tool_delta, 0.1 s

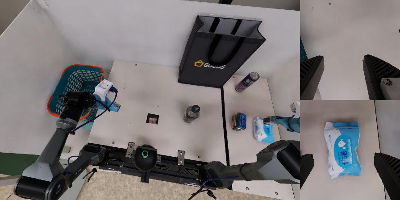R 648 682 169, 14 97 19, 94 -7 -32, 93. L -200 645 278, 18 92 35, 89 0 -46, 58. Camera 947, 0 91 42, 100 0 0

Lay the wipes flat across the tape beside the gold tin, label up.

done
